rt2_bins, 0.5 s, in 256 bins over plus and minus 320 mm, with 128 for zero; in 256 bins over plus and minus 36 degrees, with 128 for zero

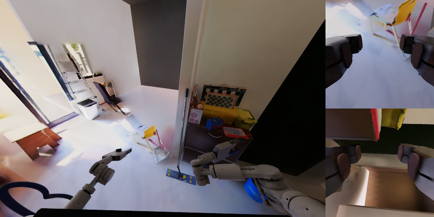R 551 -619 27, 37 -93 -7, 3 -6 100, 101. L 668 429 -232, 74 0 -67, 2 -100 2, 102. Base. Head 0 32. Camera 54 -5 674, 85 2 -52, 2 -100 -1

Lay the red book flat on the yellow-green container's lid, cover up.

0 128 128 128 128 128 128 0 128 128 128 128 128 128 0 130 136 138 128 128
